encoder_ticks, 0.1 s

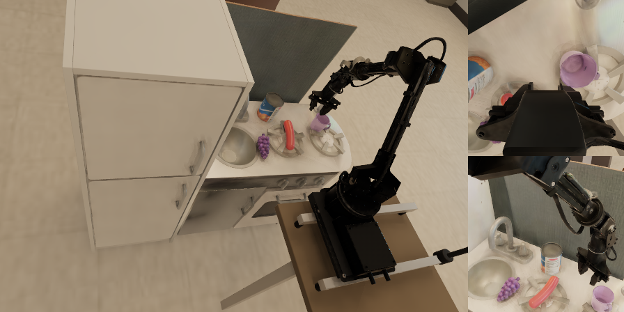R joints -20 40 3 4 47 2, 362 -129 100, 2 1 -100, -41 -91 -2, 31. Camera -195 502 700, 49 -39 -78, -21 -92 32
1818,2499,2081,2091,2580,2065,31

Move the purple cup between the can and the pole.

1801,2511,2056,2079,2601,2062,31
